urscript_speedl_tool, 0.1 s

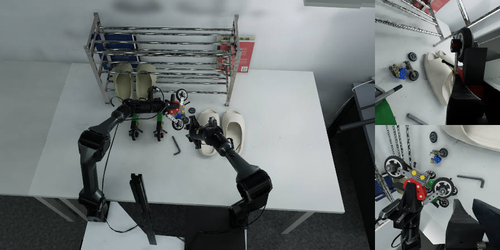R -14 1169 658, -44 76 47, 19 60 -78, 25. L -73 1169 795, 88 38 29, 47 -79 -40, 23. Camera 1351, -1 86 51, 100 1 0

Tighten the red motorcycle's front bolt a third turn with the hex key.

speedl(in_tool([-0.013, 0.058, 0.009, 0.15, 0.08, -0.74]), a=5) # right
rq_move(192) # right
speedl(in_tool([0.000, 0.000, 0.000, 0.00, 0.00, 0.00]), a=5) # left
rq_move(255) # left
